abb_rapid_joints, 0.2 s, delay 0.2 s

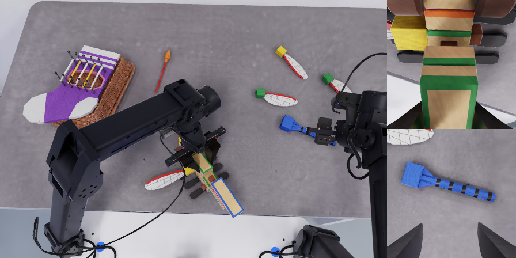R joints -12 64 60 -56 -2 -4, 269 -350 171, 46 -7 -88, -13 -99 1, 45. L joints -49 120 98 -74 30 -80, 196 -37 88, -43 -29 -86, 56 -83 0, 31. Camera -12 -14 824, 39 1 -92, 3 -100 0
T_ROB_R: MoveAbsJ [-12.3,63.7,59.9,-56.3,-2.3,-4.0], vmax, fine, tool0;
T_ROB_R: g_MoveTo 45.1;
T_ROB_L: MoveAbsJ [-49.1,119.6,98.4,-73.6,29.6,-79.8], vmax, fine, tool0;
T_ROB_L: g_MoveTo 31.2;

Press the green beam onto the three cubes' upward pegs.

T_ROB_R: g_MoveTo 45.8;
T_ROB_L: MoveAbsJ [-48.8,120.0,97.2,-72.2,29.7,-79.5], vmax, fine, tool0;
T_ROB_L: g_MoveTo 15.9;
